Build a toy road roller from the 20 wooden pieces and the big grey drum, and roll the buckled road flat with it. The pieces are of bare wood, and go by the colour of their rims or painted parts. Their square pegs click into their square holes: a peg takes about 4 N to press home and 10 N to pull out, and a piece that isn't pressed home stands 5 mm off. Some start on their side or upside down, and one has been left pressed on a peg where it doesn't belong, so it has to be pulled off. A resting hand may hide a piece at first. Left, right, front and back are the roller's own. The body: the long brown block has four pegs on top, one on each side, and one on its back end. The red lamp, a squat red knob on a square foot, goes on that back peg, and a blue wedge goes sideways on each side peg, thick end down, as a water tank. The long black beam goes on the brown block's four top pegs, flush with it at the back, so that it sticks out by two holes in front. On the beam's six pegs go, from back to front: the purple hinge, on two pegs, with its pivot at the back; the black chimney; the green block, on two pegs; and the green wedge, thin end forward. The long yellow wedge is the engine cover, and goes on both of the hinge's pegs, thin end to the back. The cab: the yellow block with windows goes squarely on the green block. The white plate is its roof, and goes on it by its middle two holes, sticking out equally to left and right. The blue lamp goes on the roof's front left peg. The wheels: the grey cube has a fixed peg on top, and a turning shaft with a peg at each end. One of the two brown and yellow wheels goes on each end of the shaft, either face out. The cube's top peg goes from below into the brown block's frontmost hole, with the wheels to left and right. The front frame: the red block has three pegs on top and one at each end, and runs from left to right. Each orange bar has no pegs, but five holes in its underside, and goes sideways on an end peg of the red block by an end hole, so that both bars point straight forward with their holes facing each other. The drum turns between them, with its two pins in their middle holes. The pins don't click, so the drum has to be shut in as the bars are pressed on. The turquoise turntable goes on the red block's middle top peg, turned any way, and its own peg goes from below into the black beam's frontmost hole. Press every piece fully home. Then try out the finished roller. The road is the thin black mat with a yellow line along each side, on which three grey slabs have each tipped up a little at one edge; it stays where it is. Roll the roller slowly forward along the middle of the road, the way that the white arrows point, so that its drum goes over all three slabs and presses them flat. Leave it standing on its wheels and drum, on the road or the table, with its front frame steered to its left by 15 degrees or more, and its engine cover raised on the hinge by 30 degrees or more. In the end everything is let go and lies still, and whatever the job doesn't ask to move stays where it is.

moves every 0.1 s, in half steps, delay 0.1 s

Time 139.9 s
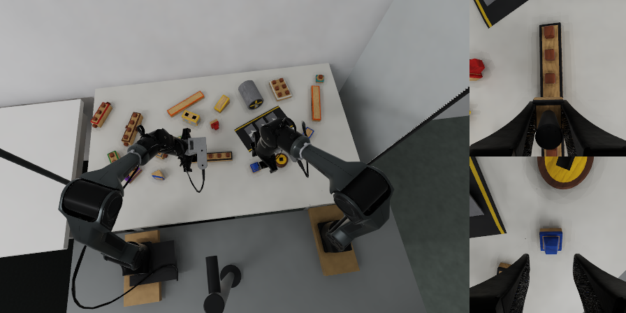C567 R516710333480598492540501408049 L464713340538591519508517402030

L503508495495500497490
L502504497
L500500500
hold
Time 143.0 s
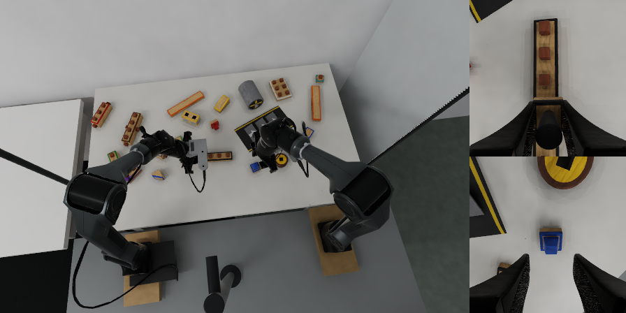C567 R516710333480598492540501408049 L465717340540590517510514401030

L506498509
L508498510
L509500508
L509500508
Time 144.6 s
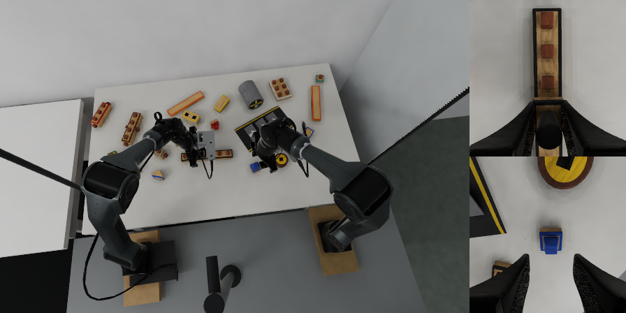C567 R516710333480598492540501408049 L466719343528596503510500401030

L489536476490504508490
L488540475487504508490
L487542472487504508490
L485544471487504508490
L487544472488506514490
L488542471489508517490
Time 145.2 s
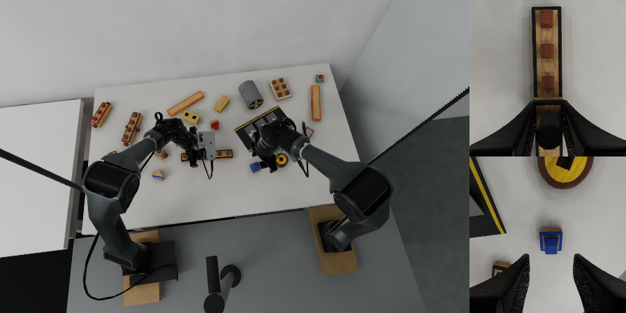C567 R516710333480598492540501408049 L466720343528596502510500400030

L487544470491504511490
L486544474493500503490
L487544470488502499490
L488542468482502498490
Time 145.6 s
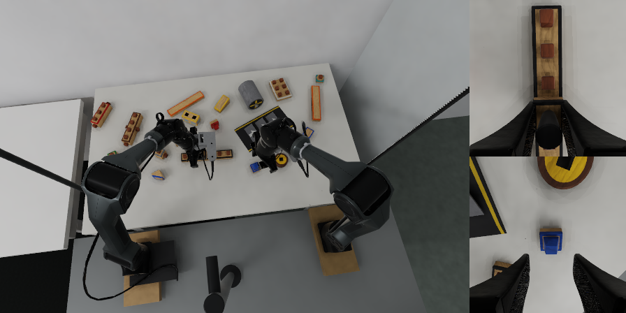C567 R516710333480598492540501408049 L466720343527596503510501400030

L488542468478506505490
L489542466473510511490
L488542468480504516490
L487542470487500520490
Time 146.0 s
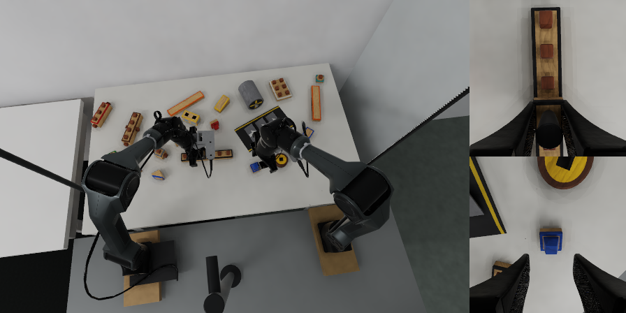C567 R516710333480598492540501408049 L466719343528596500509497400030

L487542470491500513490
L485542471491502506490
L485544468491504503490
L485542468489504505490
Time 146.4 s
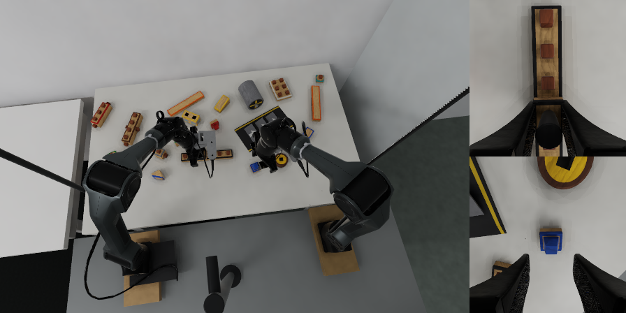C567 R516710333480598492540501408049 L466720343527596501510498400030

L487542470490504508490
L487542470487504508490
L487542470487504508490
L487542470487504508490
L487542470487504508490
L487542470487504508490
L488530478491502506490
L492518487495500504490
L494508494499498502490
L499496502503498499490
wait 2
L497500501500498500519
L497500501500498500519
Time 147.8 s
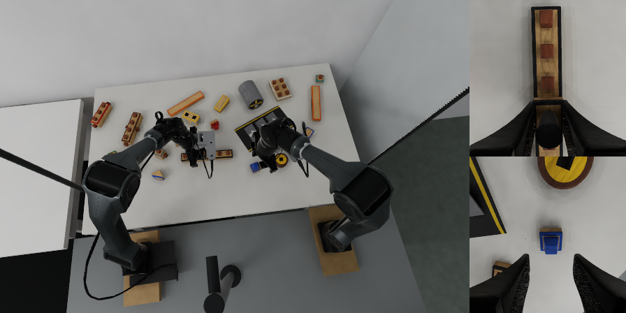C567 R516710333480598492540501408049 L466720343527596502510499400031

L498500499500498500516
hold
L500496500
L502496501
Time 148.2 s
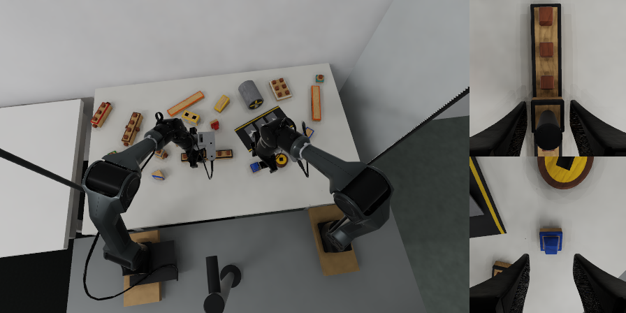C567 R516710333480598492540501408049 L466720343527596502510499401048

L502496501
L494464501
L487430501
L470424502502494501500
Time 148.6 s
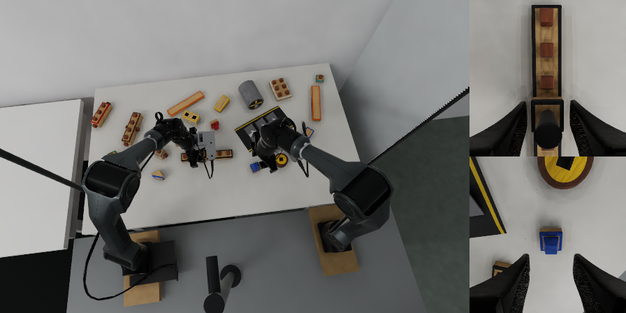C567 R516710333480598492540501408049 L466719343528596501511498401048

L450434503499490504500
L440460501498486506500
L436476499497484508500
L427484498498480511500
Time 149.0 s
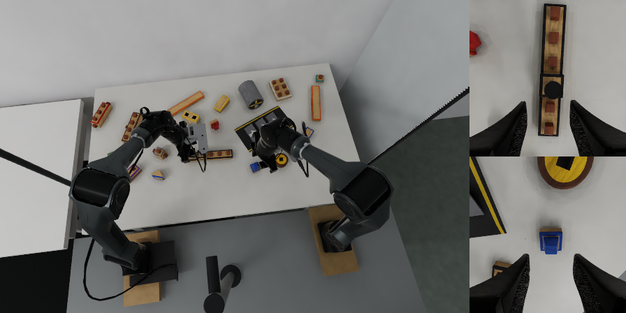C567 R516710333480598492540501408049 L459709344526596503518498402048

L417490491495476511500
L409496485494472513500
L407498482494472513500
L429500484493478510500
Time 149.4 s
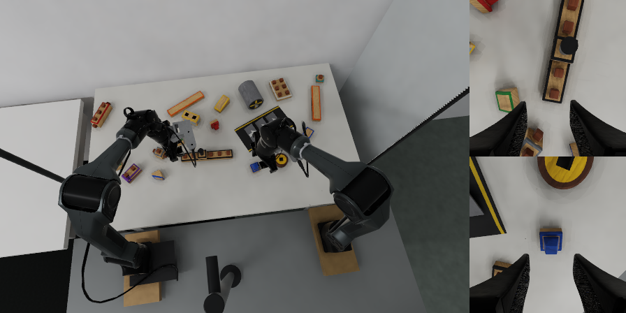C567 R516710333480598492540501408049 L446708343521598505533498406048

L430502483493478510500
L423504478493476510500
L437504480493482510500
L430504475493480510500
